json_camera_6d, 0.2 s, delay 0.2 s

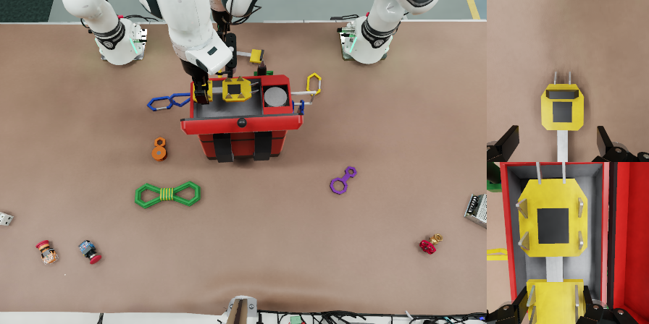R -105 -193 791, 1 33 94, 4 94 -33, 62. L -73 -498 1176, 2 34 94, 18 -93 33, 89. Camera 1039, -2 -33 -94
{"right": {"position": [-0.105, -0.193, 0.791], "rotation": [0.999, -0.044, 0.004, 0.043, 0.944, -0.327], "gripper": 0.062}, "left": {"position": [-0.073, -0.498, 1.176], "rotation": [-0.984, -0.161, 0.080, 0.178, -0.927, 0.329], "gripper": 0.089}}

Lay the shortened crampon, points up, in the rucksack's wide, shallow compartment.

{"right": {"position": [-0.102, -0.179, 0.831], "rotation": [0.999, -0.050, -0.001, 0.047, 0.941, -0.334], "gripper": 0.022}, "left": {"position": [-0.072, -0.498, 1.175], "rotation": [-0.984, -0.162, 0.080, 0.179, -0.927, 0.329], "gripper": 0.089}}
